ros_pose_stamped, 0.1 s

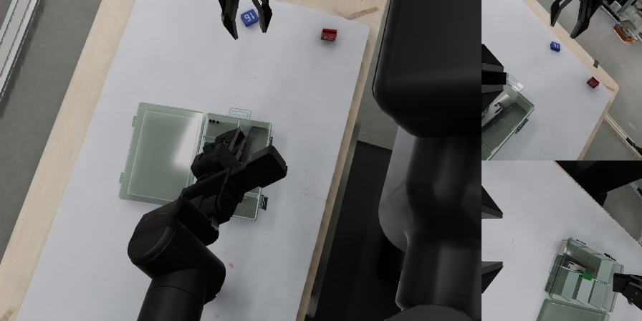R 302 -254 124, -30 50 -81, 86 51 -1, 47. L 261 -27 151, 0 -75 -66, -72 46 -52, 14. Camera 176 216 1103, 7 -22 -97, -96 -29 0
right_pose: {position: {x: 0.3021, y: -0.2541, z: 0.1244}, orientation: {x: -0.474, y: -0.825, z: -0.148, w: 0.270}}
right_gripper: {position: 0.0474}
left_pose: {position: {x: 0.2613, y: -0.0267, z: 0.1506}, orientation: {x: 0.359, y: -0.838, z: 0.378, w: 0.164}}
left_gripper: {position: 0.0140}

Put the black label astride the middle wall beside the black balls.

right_pose: {position: {x: 0.3115, y: -0.2804, z: 0.1083}, orientation: {x: -0.454, y: -0.853, z: -0.123, w: 0.227}}
right_gripper: {position: 0.0483}
left_pose: {position: {x: 0.2612, y: -0.0332, z: 0.1437}, orientation: {x: 0.413, y: -0.825, z: 0.352, w: 0.160}}
left_gripper: {position: 0.0074}
